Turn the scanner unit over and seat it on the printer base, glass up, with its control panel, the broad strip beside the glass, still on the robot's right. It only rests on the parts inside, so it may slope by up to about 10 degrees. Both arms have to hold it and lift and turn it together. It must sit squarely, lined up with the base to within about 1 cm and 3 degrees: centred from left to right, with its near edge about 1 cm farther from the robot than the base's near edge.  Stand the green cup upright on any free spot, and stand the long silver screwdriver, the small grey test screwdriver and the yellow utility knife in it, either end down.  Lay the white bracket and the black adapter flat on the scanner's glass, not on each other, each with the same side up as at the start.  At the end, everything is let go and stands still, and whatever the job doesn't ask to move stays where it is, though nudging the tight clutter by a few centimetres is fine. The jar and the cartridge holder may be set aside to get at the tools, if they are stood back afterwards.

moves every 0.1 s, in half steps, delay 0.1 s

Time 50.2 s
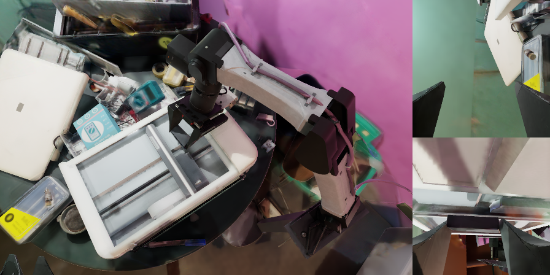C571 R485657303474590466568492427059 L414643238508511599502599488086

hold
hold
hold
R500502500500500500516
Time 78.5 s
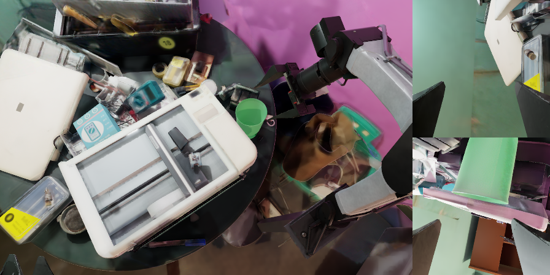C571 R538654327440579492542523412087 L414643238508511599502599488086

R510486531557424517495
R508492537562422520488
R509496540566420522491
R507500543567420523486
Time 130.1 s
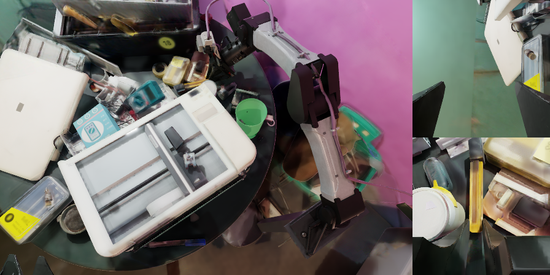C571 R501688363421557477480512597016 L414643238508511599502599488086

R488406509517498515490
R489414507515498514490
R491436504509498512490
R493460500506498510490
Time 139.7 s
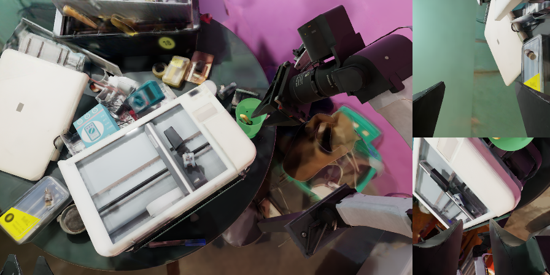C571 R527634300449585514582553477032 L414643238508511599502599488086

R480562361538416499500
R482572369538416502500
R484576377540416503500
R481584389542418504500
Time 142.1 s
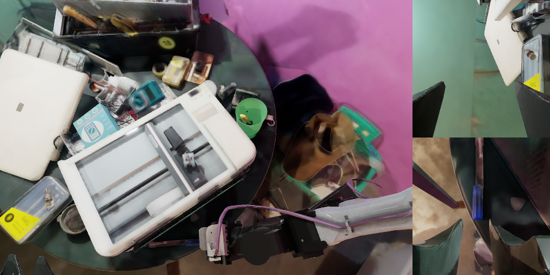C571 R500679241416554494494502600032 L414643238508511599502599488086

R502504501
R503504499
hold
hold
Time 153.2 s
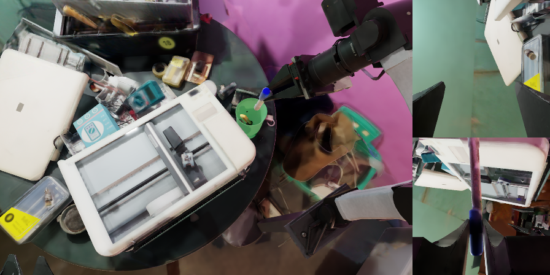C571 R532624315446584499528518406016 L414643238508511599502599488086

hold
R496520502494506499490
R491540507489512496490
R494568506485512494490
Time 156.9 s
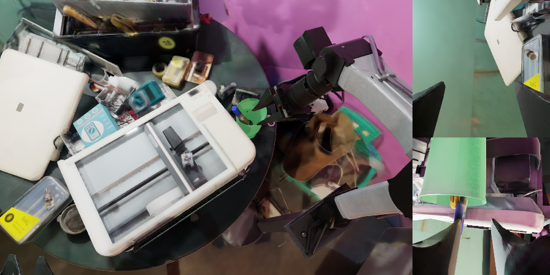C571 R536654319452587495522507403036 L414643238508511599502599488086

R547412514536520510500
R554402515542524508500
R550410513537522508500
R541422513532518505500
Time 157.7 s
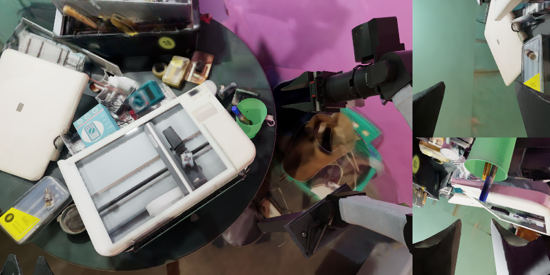C571 R547639322449583522506529405036 L414643238508511599502599488086

R501472503511500502500
R501472503511500502500
R499474502508500502500
R499482502
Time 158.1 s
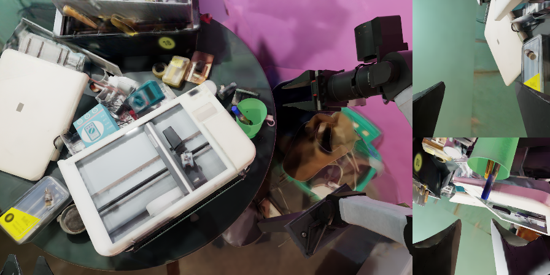C571 R547637323449582525506533406036 L414643238508511599502599488086

R500492500
hold
hold
hold
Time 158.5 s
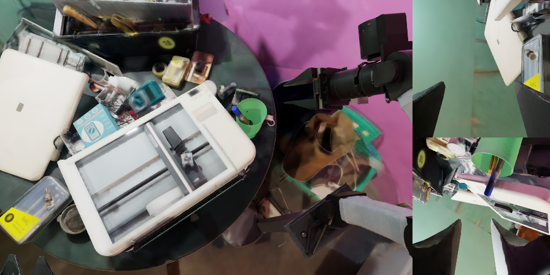C571 R547636323448582526506533406036 L414643238508511599502599488086

hold
hold
hold
hold
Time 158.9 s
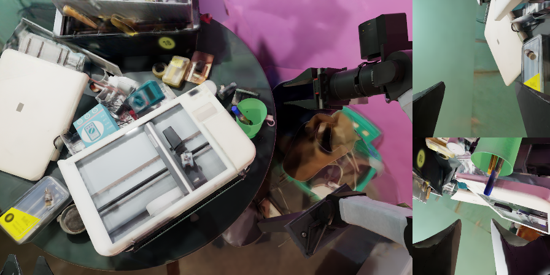C571 R547636323448582525506533406036 L414643238508511599502599488086

hold
hold
hold
hold
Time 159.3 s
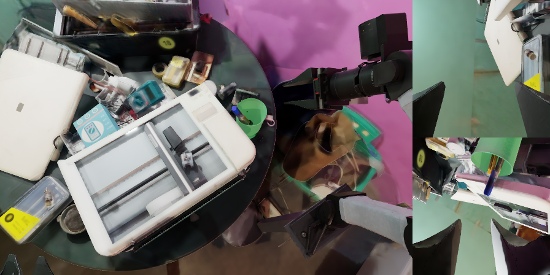C571 R547636323448582525506533406036 L414643238508511599502599488086

hold
hold
hold
hold
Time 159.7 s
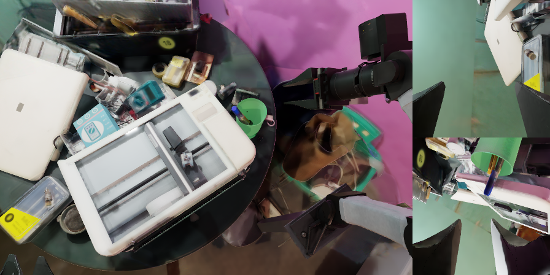C571 R547636323448582525506533406036 L414643238508511599502599488086

done
